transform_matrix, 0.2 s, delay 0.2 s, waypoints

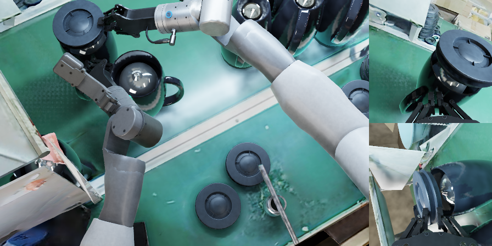R 685 -12 279, 55 72 -42, -25 -34 -91, 15. L 648 63 215, 87 11 -47, 30 -89 34, 5. Camera 197 61 1087, 25 -14 -96, -48 -88 0
right matrix: 0.797 -0.253 0.549 0.685 -0.604 -0.338 0.722 -0.012 0.003 -0.906 -0.422 0.279; gripper: 0.015
left matrix: 0.385 0.298 0.874 0.648 0.439 -0.892 0.110 0.063 0.812 0.341 -0.474 0.215; gripper: 0.005

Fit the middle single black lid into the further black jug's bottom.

right matrix: 0.795 -0.255 0.550 0.683 -0.606 -0.335 0.721 -0.011 0.000 -0.907 -0.422 0.264; gripper: 0.000
left matrix: 0.384 0.299 0.873 0.649 0.439 -0.892 0.113 0.063 0.812 0.340 -0.474 0.215
